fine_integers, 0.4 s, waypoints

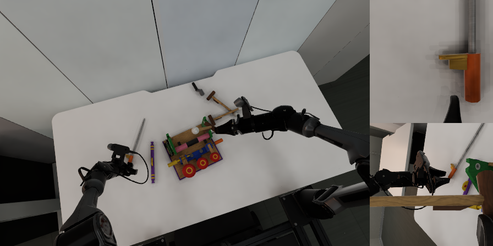R 338 -59 241, 23 85 -47, 16 -51 -85, 15. L 362 326 34, 16 -18 -97, -55 -84 7, 36. Camera 197 119 916, 29 -10 -95, -33 -94 0
33797,-5888,24099,-20778,-259,-3408,1529,36245,32646,3360,28725,-8433,3136,3638

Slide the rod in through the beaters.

33807,-5887,24107,-20759,-243,-3407,0,36735,32228,1741,28771,-8464,3295,3638
